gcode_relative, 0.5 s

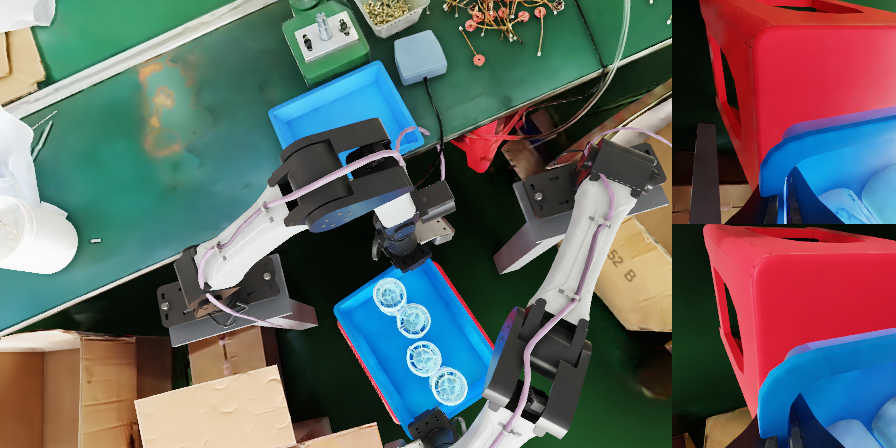R -302 39 -168, 32 7 -95, 90 28 33, 3. L -12 -9 -161, -33 -3 -94, -90 -29 33, 3. Camera -158 36 830, 26 7 -96, -26 -96 -14

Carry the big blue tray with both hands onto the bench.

T1 G91 G1 X21.8 Y-18.3 Z110.9 A-0.1 B0.3 C2.4 S0.0
T2 G91 G1 X23.9 Y-4.6 Z110.3 A0.1 B0.2 C3.0 S0.0
